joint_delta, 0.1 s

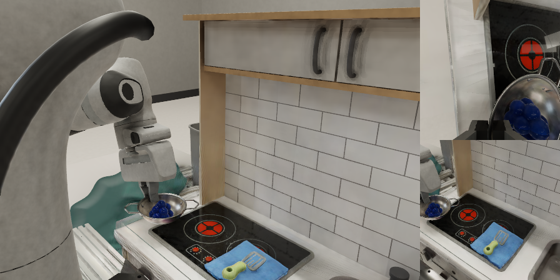R joints 89 36 -37 -145 25 154 80, 297 232 56, -4 -35 -94, -8 -93 35, 4. Camera -49 -335 398, 64 70 -32, 74 -67 0

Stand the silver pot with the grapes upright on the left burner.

R494503501502497505492496
